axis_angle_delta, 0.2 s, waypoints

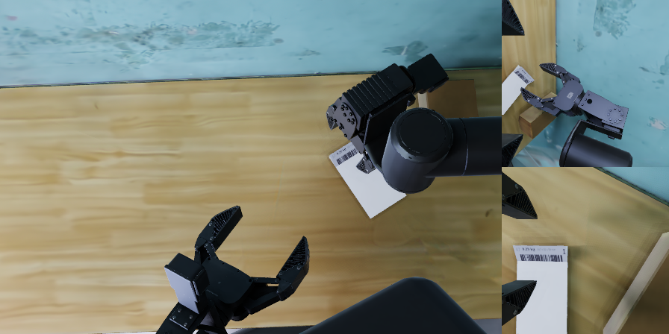R 351 -203 40, 0 0 -100, -98 -18 0, 76. L 270 -27 191, 52 -81 -28, -71 -59 38, 108. Camera 168 57 1073, 20 -8 -98, -37 -93 0

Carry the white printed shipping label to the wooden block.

right position: -0.2 0.1 -0.6; rotation: 0.13 0.08 -0.99 0.6; gripper: 4.6
left position: 0.0 0.0 0.0; gripper: 10.8
